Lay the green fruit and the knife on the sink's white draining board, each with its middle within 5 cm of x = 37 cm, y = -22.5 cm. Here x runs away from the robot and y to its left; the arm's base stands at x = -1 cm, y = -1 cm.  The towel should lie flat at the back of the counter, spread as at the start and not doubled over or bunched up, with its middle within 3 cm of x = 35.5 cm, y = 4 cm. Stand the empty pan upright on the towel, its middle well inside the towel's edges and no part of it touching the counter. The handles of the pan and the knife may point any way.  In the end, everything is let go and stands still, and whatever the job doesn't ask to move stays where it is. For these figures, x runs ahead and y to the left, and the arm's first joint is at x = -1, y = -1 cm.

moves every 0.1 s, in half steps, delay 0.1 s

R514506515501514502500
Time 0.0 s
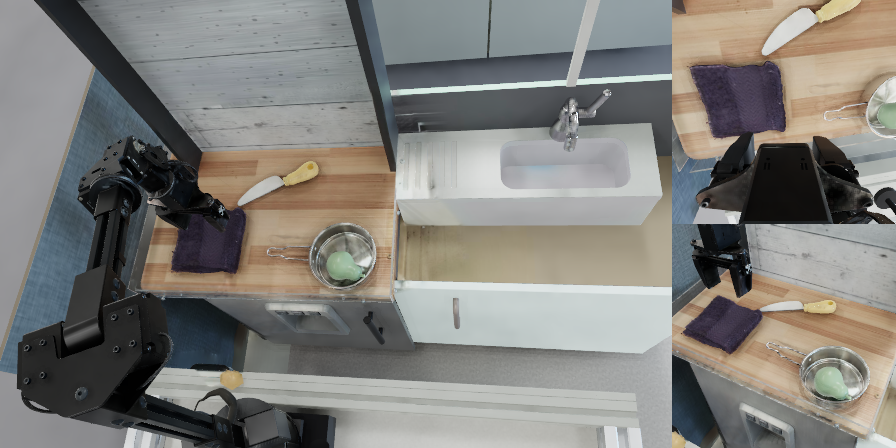C563 R424656324510599493403511519056

R528510532504526502500
R539514542504536502500
R542516547507538503500
R542516547507538503495
R542516547505538504495
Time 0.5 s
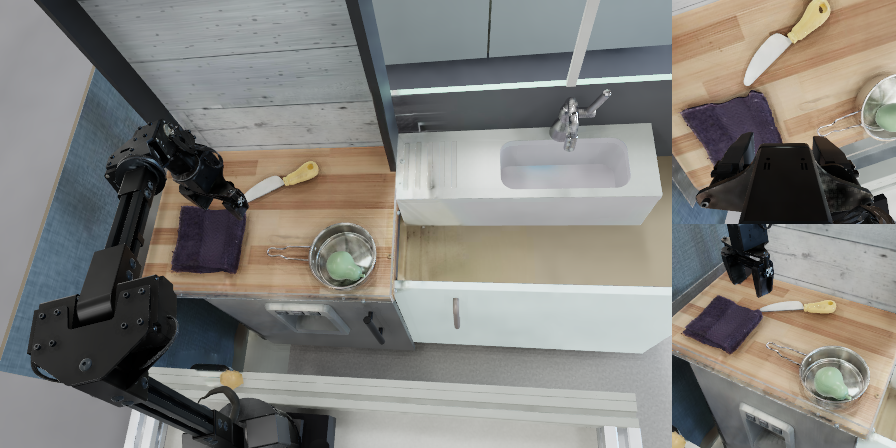C563 R430659332507600493410509542055

R542516547505538504495
R544518546504538502500
R544516546504538502500
R542516547507538503500
R541518545507536503500
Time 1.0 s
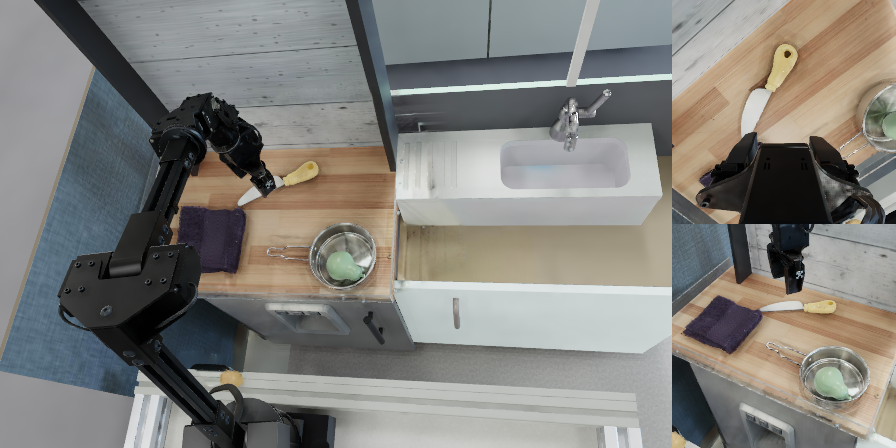C563 R440663343503600495429505570050

R539514539504532502500
R526510526504520502500
R520512520504518502495
R517514520504520502495
R517510515503514501500
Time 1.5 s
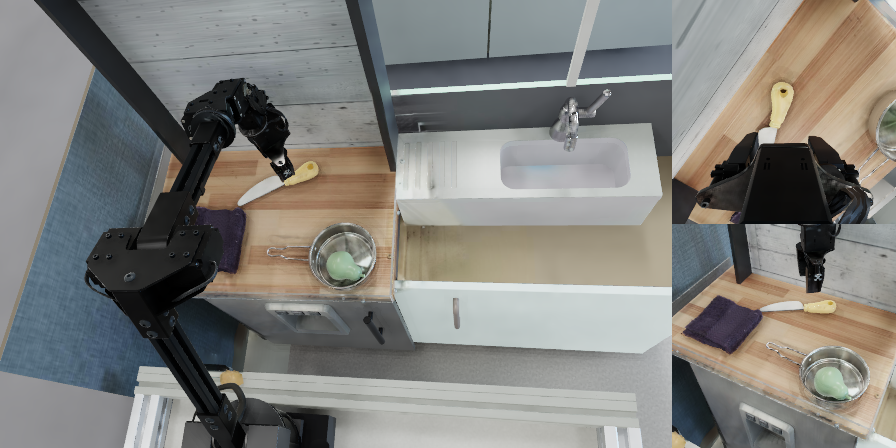C563 R446666350500600498447501585047

R512512507
R507514507
R506516506
R508516505
R509516503
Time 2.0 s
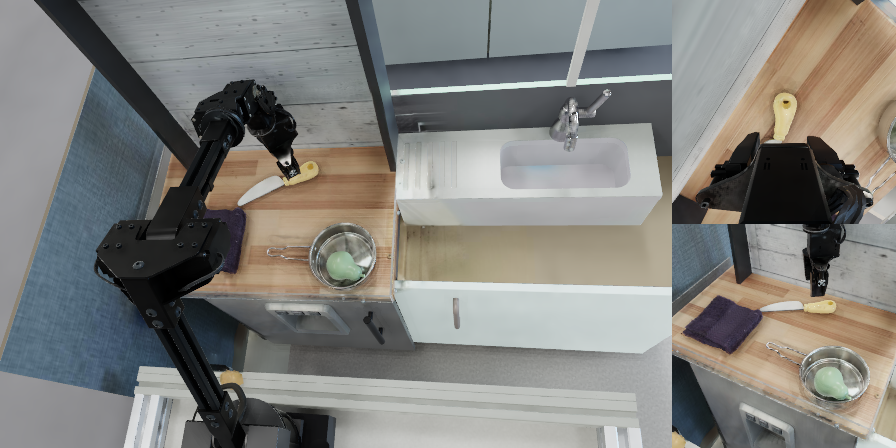C563 R447669352500600499450500587045

R509516503
R507510503
R506504501
R504500502
R504502502
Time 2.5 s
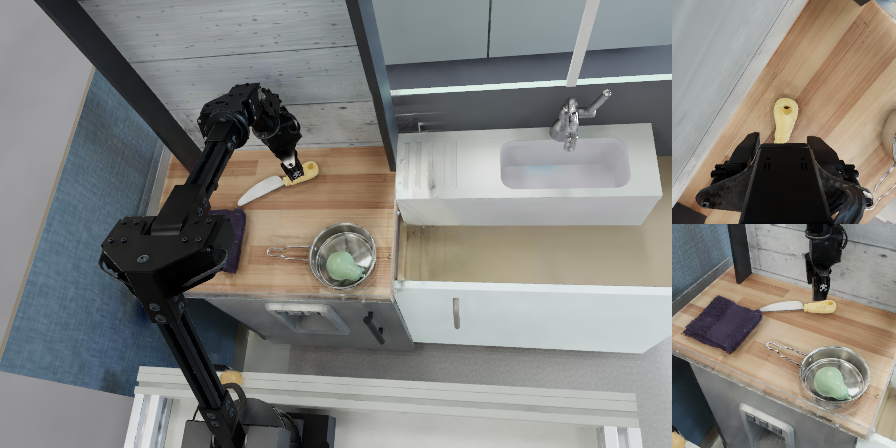C563 R448671352500600500451500587045

R506500501
R504502502
R504500502
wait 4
R494516499
R492532498
R493542497
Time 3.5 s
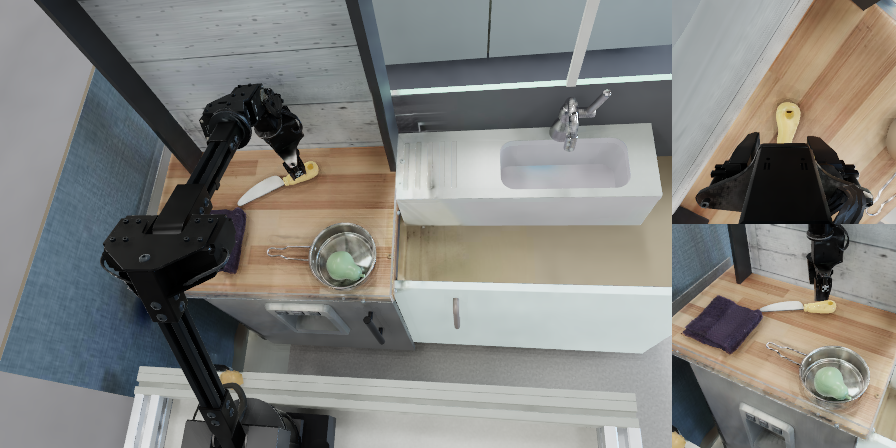C563 R448672354500600502451498587045

R495546496
R494540494
R494530494
R493518497498500501494
R493508497498500501494
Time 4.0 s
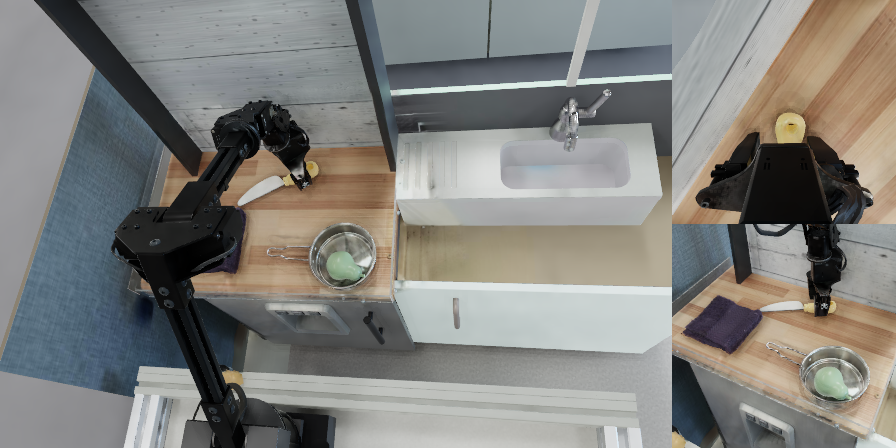C563 R448681354500600502451498587044

R493502497497500499488
R494500499498500501488
R496502498498498501488
R496502498499498498488
R496502498499500498488
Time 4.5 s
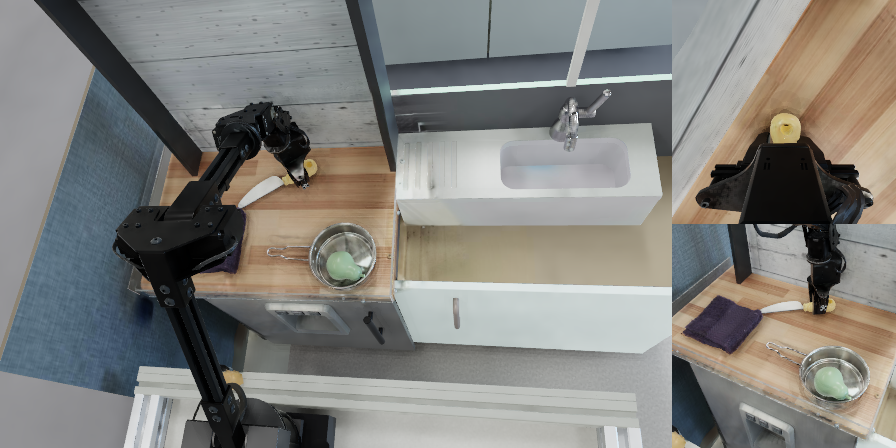C563 R448682354500600502452498588025

R499500498498500501488
R499500498498500501494
R500502500500500500494
R499474503500498500494
R501446502500500500504
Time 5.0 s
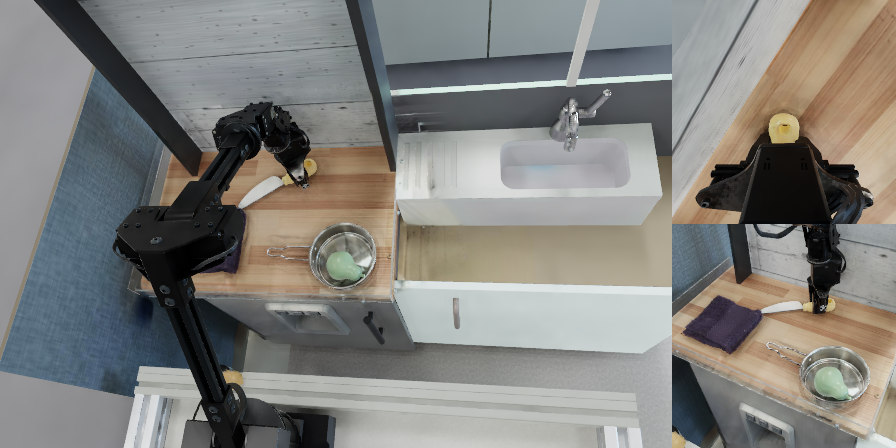C563 R448682353500600501452499588023

R502434506
R502432511
R501454509
R500480504
R501492502
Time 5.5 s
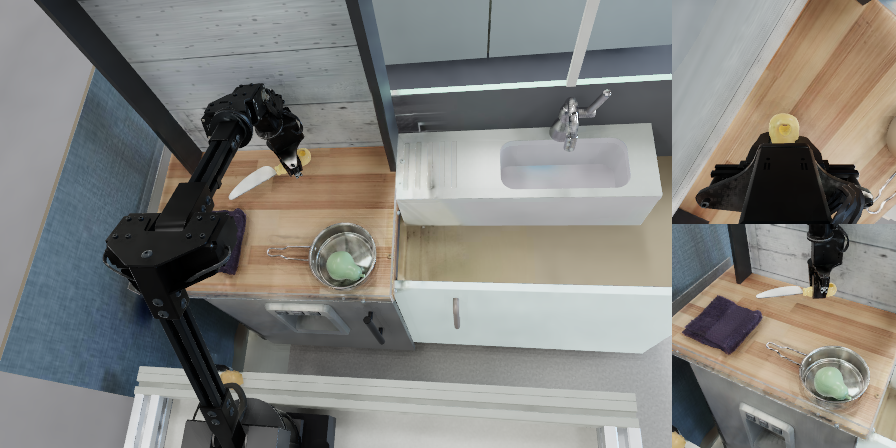C563 R448673353499600499452500588023

R501492502
R499492503
R499494503
R501494502
hold
hold
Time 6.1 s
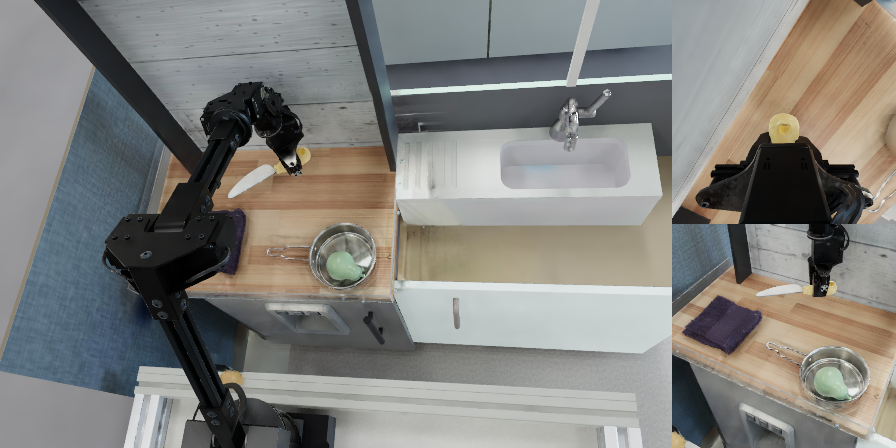C563 R448672353499600500452500588023

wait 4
R519500485500504500500
R542500468500508500500
R555498460500512500500
R566502455500516500500
R564500456502516499500
